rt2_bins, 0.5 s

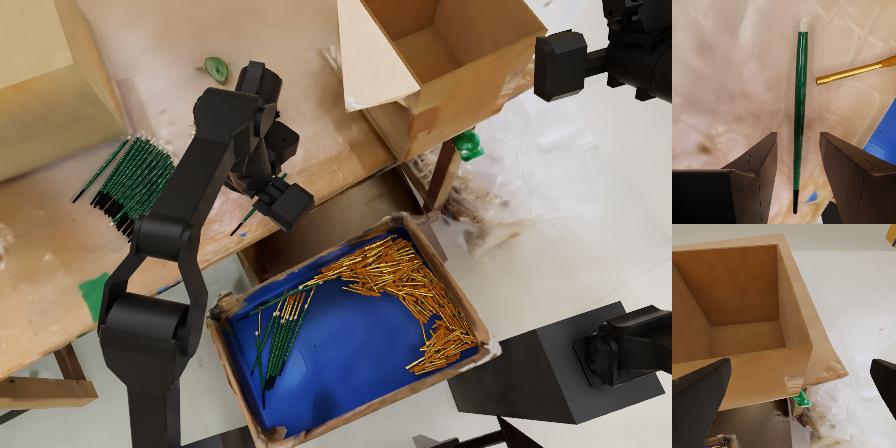R 354 -309 290, 79 0 -61, 0 -100 0, 86. L 384 97 20, -1 1 -100, -83 -56 0, 26. Camera 64 72 785, 30 -10 -95, -30 -95 0

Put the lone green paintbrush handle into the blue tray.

0 128 128 128 128 128 128 0 128 128 125 128 128 129 255
